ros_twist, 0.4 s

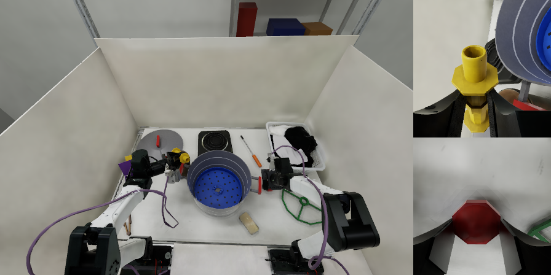R 322 -265 29, 48 9 -87, 11 -99 -4, 56. L 353 172 242, 46 -88 -13, -52 -15 -84, 24. Camera -75 35 873, 65 4 -76, 3 -100 -2

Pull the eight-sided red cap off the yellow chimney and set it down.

right_twist: {linear: {x: 0.002, y: 0.000, z: 0.001}, angular: {x: 0.00, y: -0.01, z: 0.01}}
right_gripper: {position: 0.078}
left_twist: {linear: {x: 0.000, y: 0.000, z: 0.000}, angular: {x: 0.00, y: 0.00, z: 0.00}}
left_gripper: {position: 0.000}
